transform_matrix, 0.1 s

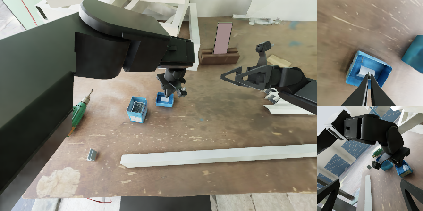R 523 -203 210, 1 100 -1, 70 -1 -71, 99. L 566 -4 54, -24 17 -96, -31 92 24, 4. Base. Camera 217 25 560, 51 1 -86, 0 -100 -2
right matrix: 0.712 0.702 0.006 0.523 0.001 -0.009 1.000 -0.203 0.702 -0.712 -0.007 0.210; gripper: 0.099
left matrix: -0.920 -0.306 -0.244 0.566 -0.351 0.921 0.168 -0.004 0.173 0.240 -0.955 0.054; gripper: 0.004
base: 0.000 0.000 0.000

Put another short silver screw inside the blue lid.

right matrix: 0.713 0.701 0.007 0.523 0.000 -0.010 1.000 -0.203 0.701 -0.713 -0.008 0.210; gripper: 0.100
left matrix: -0.919 -0.309 -0.244 0.566 -0.353 0.921 0.164 -0.005 0.174 0.237 -0.956 0.050; gripper: 0.000
